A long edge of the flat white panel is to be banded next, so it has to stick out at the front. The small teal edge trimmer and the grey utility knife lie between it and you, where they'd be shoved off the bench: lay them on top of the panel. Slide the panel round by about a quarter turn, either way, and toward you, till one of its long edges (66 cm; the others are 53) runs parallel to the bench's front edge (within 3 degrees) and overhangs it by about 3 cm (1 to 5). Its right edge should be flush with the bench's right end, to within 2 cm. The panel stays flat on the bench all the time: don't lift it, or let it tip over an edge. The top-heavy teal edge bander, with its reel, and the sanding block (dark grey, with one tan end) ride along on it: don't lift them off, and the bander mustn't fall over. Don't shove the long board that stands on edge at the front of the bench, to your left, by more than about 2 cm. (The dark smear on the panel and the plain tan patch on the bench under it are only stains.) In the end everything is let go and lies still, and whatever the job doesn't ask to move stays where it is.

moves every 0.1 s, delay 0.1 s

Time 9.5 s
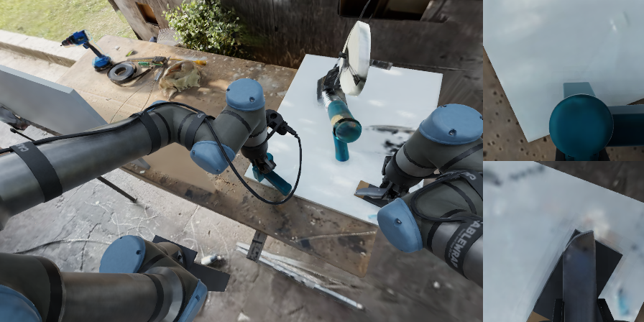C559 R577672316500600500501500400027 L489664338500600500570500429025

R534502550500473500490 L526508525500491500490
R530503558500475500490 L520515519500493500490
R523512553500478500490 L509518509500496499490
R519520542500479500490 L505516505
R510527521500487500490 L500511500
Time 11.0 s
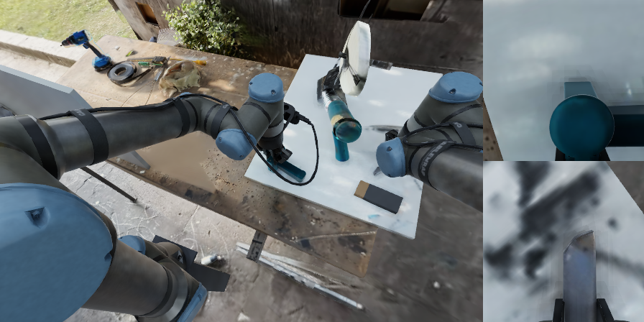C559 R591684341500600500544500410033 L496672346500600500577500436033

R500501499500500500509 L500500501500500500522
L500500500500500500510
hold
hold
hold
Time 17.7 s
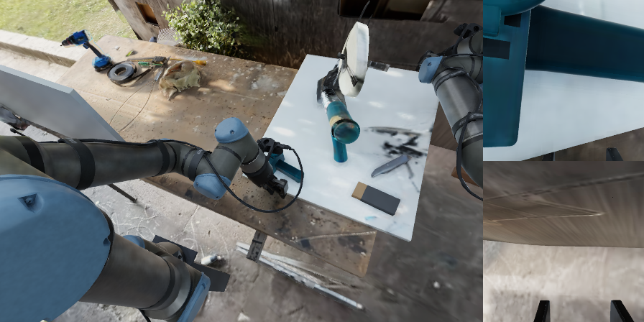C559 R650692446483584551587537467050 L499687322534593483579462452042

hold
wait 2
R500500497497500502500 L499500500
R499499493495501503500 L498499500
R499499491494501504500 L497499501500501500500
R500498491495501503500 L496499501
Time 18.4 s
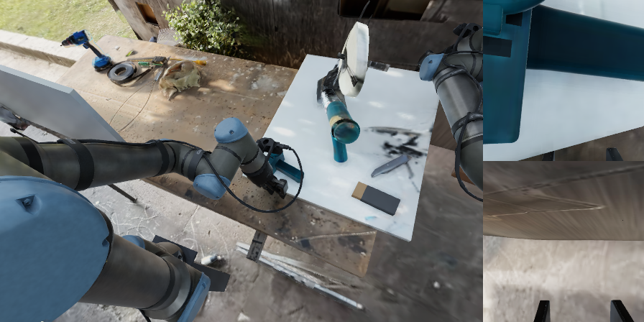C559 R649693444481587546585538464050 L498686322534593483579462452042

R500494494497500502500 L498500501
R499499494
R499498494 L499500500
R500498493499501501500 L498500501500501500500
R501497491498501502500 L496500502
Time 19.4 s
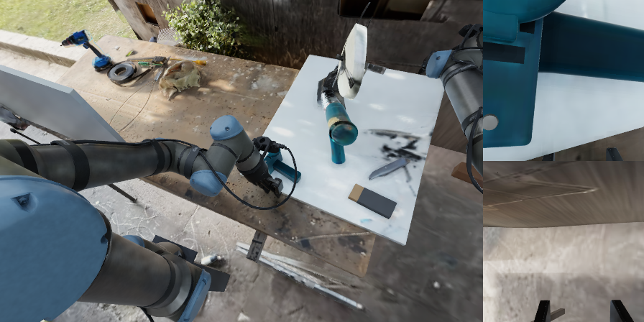C559 R650693438479588542583539459050 L494686323533593481577462448042

R500500500500500500500 L500500500500500500500
R497503512 L502500500
R498499508 L498500502
R499501504
hold
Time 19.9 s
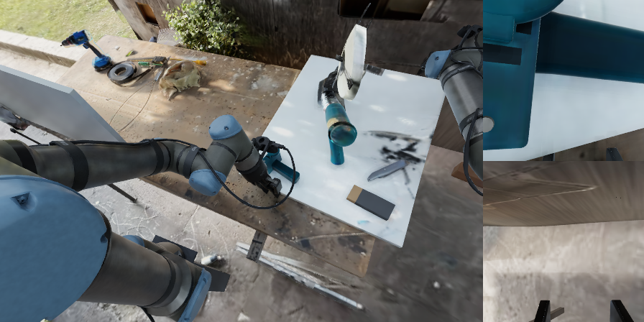C559 R649693439479588542583539459050 L494687323533593481577462448042

hold
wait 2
R502498495499501501500 L500499501
R503497490497501502500 L499499500
R505494486497502503500 L498499500500501500500
R505491487497502504500 L497500499
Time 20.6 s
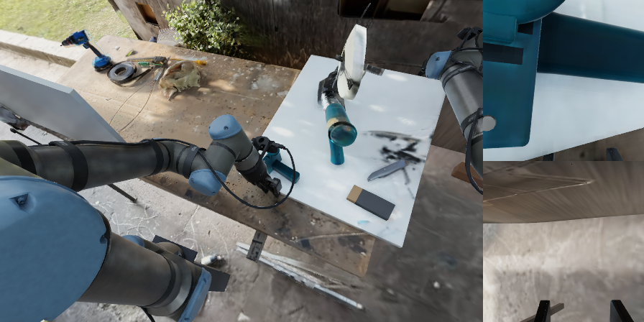C559 R650693436478589539582539457050 L494686323533593481577462448042

R503493490498502503500 L498500499
R500494494
R499496495 L499500501
R499496494 L498500501500501500500
R500496492499501501500 L496500502
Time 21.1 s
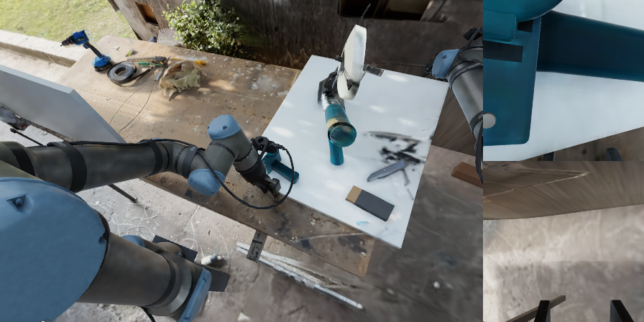C559 R650692433476589538580540455050 L493686323532593481576462447042

R501495491498501502500 L496499502501502500500
R502495489497502503500 L494499503
R503495487496502503500 L493499504500503500500
R503494485496503503500 L491500504
R504493485496503503500 L491499505500503500500
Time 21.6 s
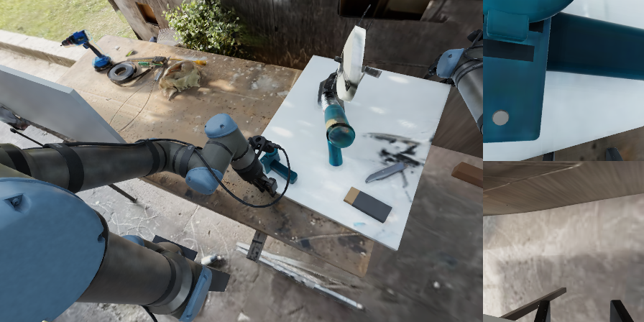C559 R651691428474590534577541451050 L490686324532593479574462445042

R503494484496503503500 L491499505501503500500
R503494484495503503500 L491499505500504500500
R503494484495503504500 L491500504500503500500
R503495484496503504500 L491499505500503500500
R503495484496503504500 L491499505
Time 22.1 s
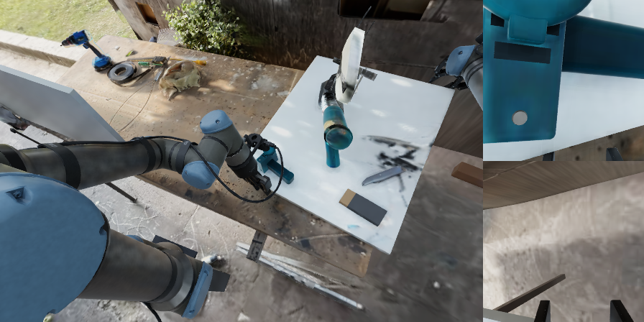C559 R653689421471591529573541445050 L486686326531593478572463441042

R502495484496503503500 L491499505500503500500
R502494484495503503500 L491499506500503500500
R502494484496503503500 L491499506500503500500
R503493484496503504500 L492499507500503500500
R503493485496503504500 L492499507500503500500
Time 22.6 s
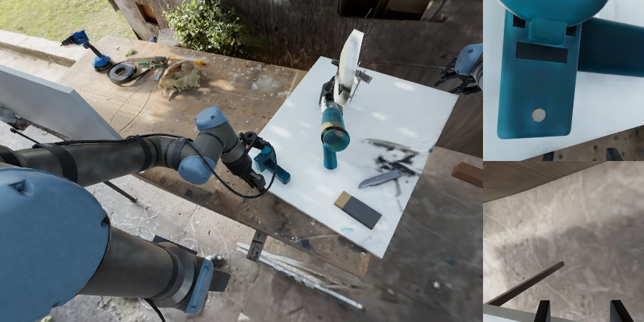C559 R654688414468591525568540439050 L481686328530593477569462438042

R502494488496503503500 L493499505
R501495490497502502500 L494499504501502500500
R501496494 L498499503
R500496497
R500497499
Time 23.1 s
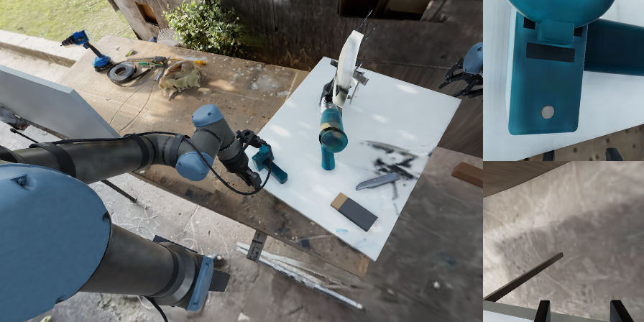C559 R655687410466591522565540435050 L479686330529593476567463436042

R500497499
R500497499
R500497499
R500497499
R500497499
R500497499
R500497499
R500497499
R500497499
R500497499
R499501501 L500500501
R498504503499500501500 L500501501
R496512505
R493518506498500502500 L500502501500499500500
R494514503
R495506499
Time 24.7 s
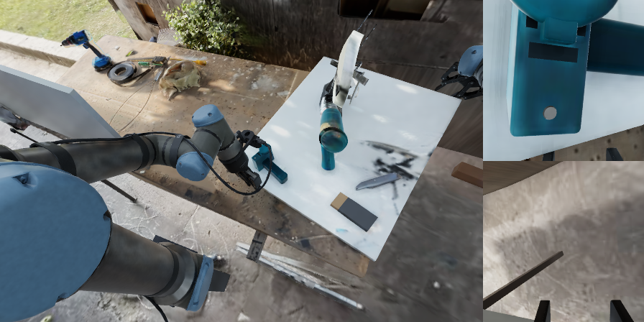C559 R653692412464591520564540435050 L479686330529593476567463436042

R498500495 L500500501
R500500500 L500500500
R500500500
R501499508
R500499505
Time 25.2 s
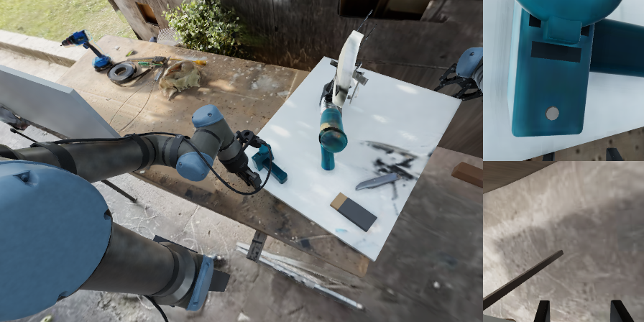C559 R653692412464591520564540434051 L479686330529593476568463436042

R500501504
hold
hold
hold
hold
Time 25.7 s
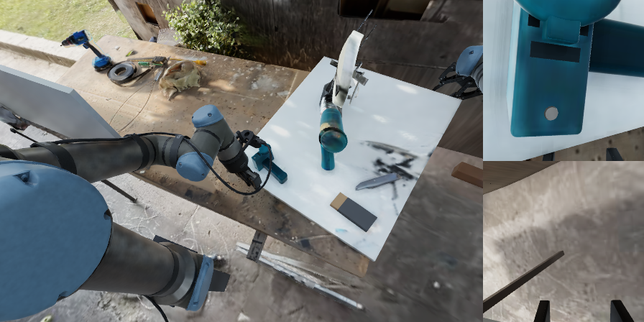C559 R653692413464591520564540434051 L479686330529593476567463436042

R500500498
R501499496 L499501500
R500498495
R500494497
R499495496 L499500500499501500500
R499495495 L498500501
R500495492500501500500 L496500503500502500500
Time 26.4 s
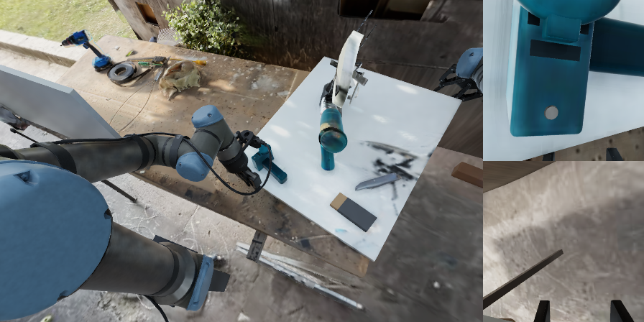C559 R653693411464591520564540434051 L479686330529593475567462436042

R500495492500502500500 L496500504
R501495489500503500500 L494500505500502500500
R501495487500503500500 L493499506500502500500
R501495485500503500500 L491499507500503500500
R501495485500503500500 L491500508501504500500
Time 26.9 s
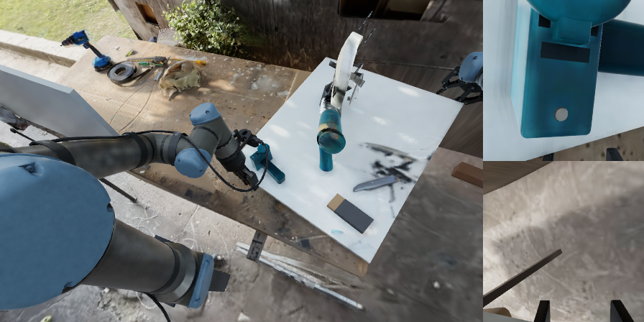C559 R653692406465591521562540432050 L476686331528593474565462434042

R501496484500503500500 L491500508501504500500
R501496484500504500500 L492500508500503500500
R500496484500504500500 L492499508500503500500
R500496484500504501500 L492499508500503500500
R500496484500503501500 L491499509501504500500
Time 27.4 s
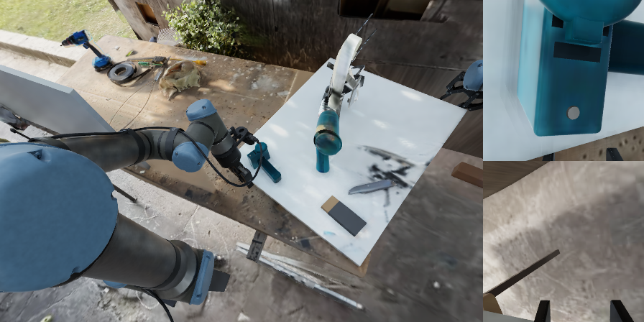C559 R653691399467591523558539429050 L472686334526593473561462430042

R500496484500503501500 L491499508500503500500
R499496484500503500500 L491500508500503500500
R499496484500503500500 L492500508500503500500
R499497484500503500500 L492500509500503500500
R499497485500503500500 L492499509500503500500
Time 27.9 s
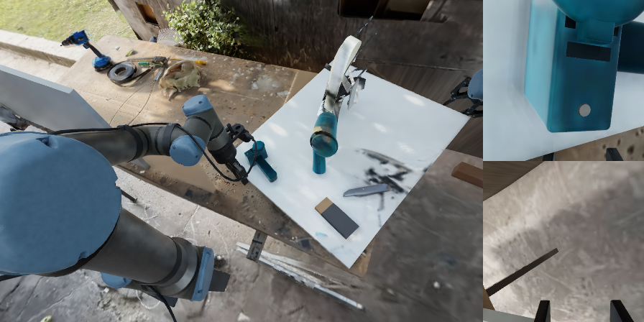C559 R653691392467591525555540426050 L468686338525593472557462427042

R499497484500504500500 L492499509501503500500
R499496484500504500500 L492499509501504500500
R499496484500504500500 L492500509500504500500
R498497484500503500500 L492500509500503500500
R498497483500503500500 L493500509500503500500
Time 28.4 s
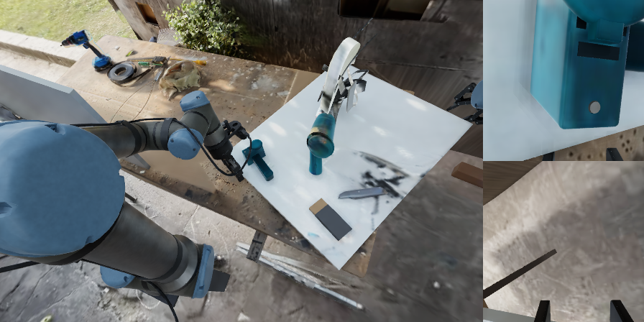C559 R653690385469591527550540423050 L464686341523593470553462424042

R498497483500503501500 L493499509501503500500
R498497484500503501500 L493499509500504500500
R497497484500503500500 L493499509500503500500
R497497484500503500500 L493500509500503500500
R497497484500504500500 L493500510501503500500
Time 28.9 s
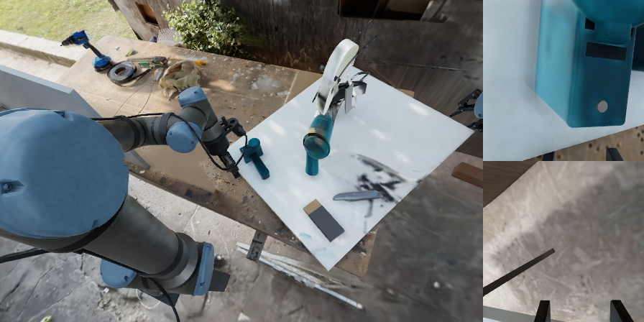C559 R652690377471591528547540421050 L461686345522593469550462422042

R496497485500504501500 L492500510501504500500
R496497484500504500500 L493499510500503500500
R496497484 L493499509500503500500
R496497484500503500500 L494499510500503500500
R496497484500503501500 L493500510500504500500
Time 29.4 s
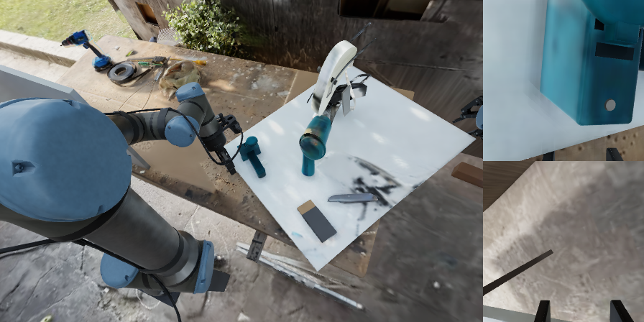C559 R651689370472591530543540419050 L458686348520593468546463419042

R496497484500504501500 L494500510500503499500
R495498484500503500500 L494500510500503499500
R495497484500503500500 L494499510500503500500
R495497484500503500500 L494499510500504500500
R494497485500503501500 L494500510501504500500
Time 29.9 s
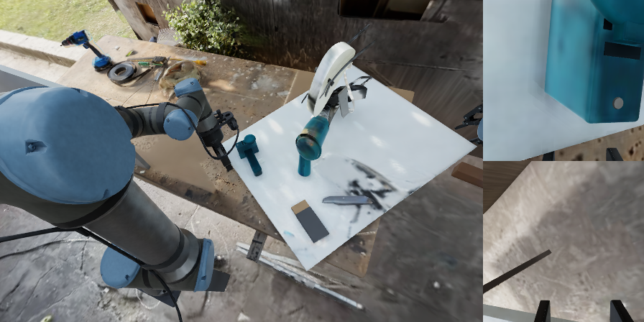C559 R649689363474591531538540417050 L455686352519593467541462417042

R495498485500503500500 L494500510501503500500
R494498485500503500500 L494500510500503500500
R494497484500503500500 L494499511500503500500
R494497485500504501500 L494500510500503500500
R493497485500503501500 L495500510501503500500
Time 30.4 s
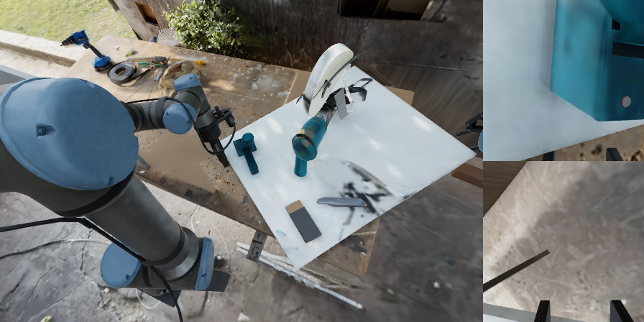C559 R648688356475591533534540415050 L452686357517593466537462415042

R493498485500503500500 L495500510500503500500
R493498484500503500500 L495499511500504500500
R493498485500503500500 L495499511500504500500
R493498485500503500500 L495500511500504500500
R492498485500503500500 L495500511
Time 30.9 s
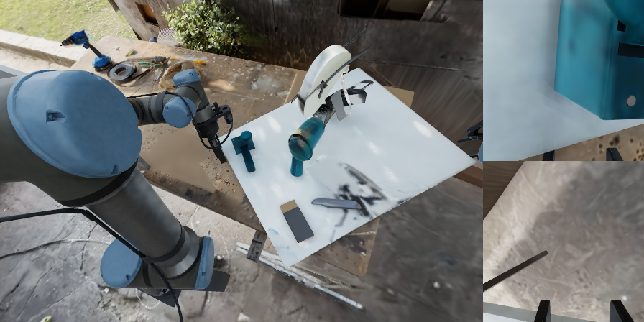C559 R645688350477591534529540413050 L449686361515593465532462413042

R492497485500503501500 L496500511500503500500
R492498485500503501500 L496499510501503499500
R492498486500503500500 L496500510500504499500
R492498485500503500500 L496500511500503500500
R491498485500503500500 L496500511500503500500
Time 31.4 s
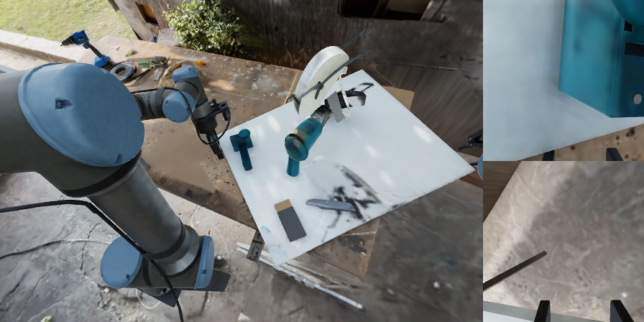C559 R643687343479591535525540412050 L447686365514592464528462412042

R492498485500503501500 L496499510501503500500
R491498486500503501500 L496500510500504500500
R491498486500503501500 L496500511500504500500
R491498486500503500500 L497500511500504500500
R491498486500503500500 L497500511500503499500
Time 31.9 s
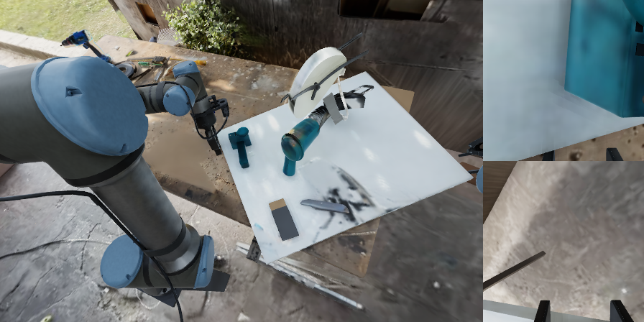C559 R640687337481591536520540411050 L445686370511593464523462410042

R491498486500503500500 L497500511500503500500
R490498485500503500500 L497500511500503500500
R490498486500503500500 L497499511500503500500
R490498486500503501500 L498500511500503500500
R490498487500503501500 L498500511500504500500
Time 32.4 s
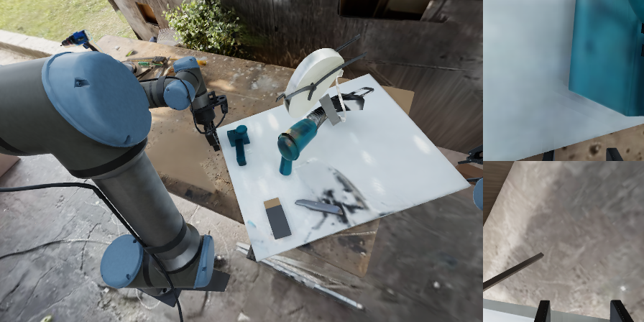C559 R636686330483591537515540410050 L443686375510593463519462409042

R490498486500503501500 L498500511500504500500
R491498489500503500500 L498500509500503499500
R493498491 L499500507
R495499496 L500500503
R497499498
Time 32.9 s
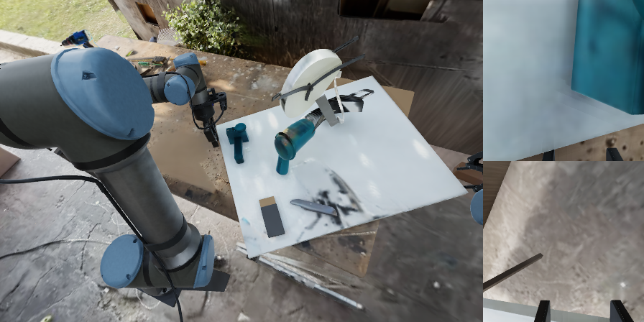C559 R633686326484591538512540409050 L442686378509593463515462409042

R498499500
R498499499
R498499499
R498499500
R498499500
R498499500
R498499500
R498499500
R498499500
R498499500
R498499500
R501499501 L499501501
R505499501 L498503501
R502509511 L498503501
R499520520 L499502500
R496522517
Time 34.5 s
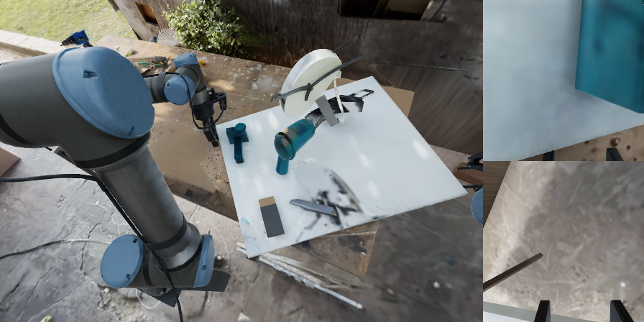C559 R634689329484591538512540409050 L442686379509593463515462409042

R499517507
R499505500
R498498499
R497494499
R497495499
